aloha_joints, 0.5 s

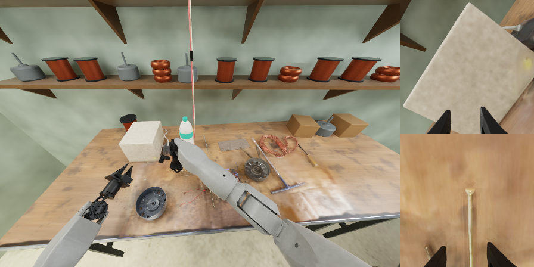R joints -42 4 52 67 58 -53 92, 581 203 29, 2 13 -99, 100 -5 1, 33. L joints -28 44 11 -107 -11 -9 -3, 533 444 127, 98 -18 -1, -11 -56 -82, 24. Torso joints -67. Base. Camera 155 62 672, 77 0 -64, 0 -100 0
[-0.483, 0.769, 0.187, -1.875, -0.200, -0.153, -0.056, 0.27, -0.734, 0.070, 0.913, 1.176, 1.019, -0.923, 1.614, 0.37, -0.067, 0.000, 0.000, 0.000]

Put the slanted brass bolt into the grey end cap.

[-0.483, 0.769, 0.187, -1.875, -0.200, -0.153, -0.056, 0.26, -0.733, 0.073, 0.930, 1.151, 0.967, -0.921, 1.561, 0.38, -0.067, 0.000, 0.000, 0.000]
